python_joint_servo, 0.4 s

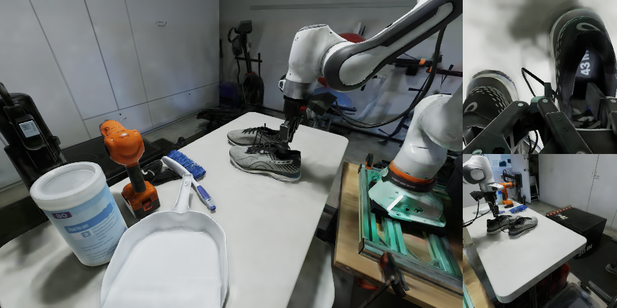R joints 3 -17 16 -147 3 131 23, 403 131 122, 1 -4 -100, 12 99 -4, 40. Camera 299 748 451, 39 -74 -55, -87 -49 3
arm.servo_j([0.052, -0.294, 0.278, -2.563, 0.048, 2.288, 0.394])
arm.gripper.move(0.040)

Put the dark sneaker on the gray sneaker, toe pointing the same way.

arm.servo_j([0.039, -0.159, 0.291, -2.604, 0.003, 2.449, 0.431])
